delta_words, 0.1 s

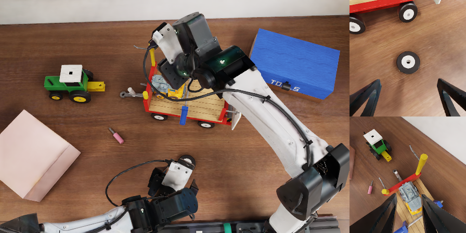R -21 633 385, -50 74 46, 67 0 74, 35. L 15 823 138, 32 70 64, 89 0 -45, 81. Camera 898, 0 93 36, 100 0 0

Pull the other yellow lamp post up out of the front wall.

R left 10 down 15 near 21 ccw 6 open 1 L right 0 close 1
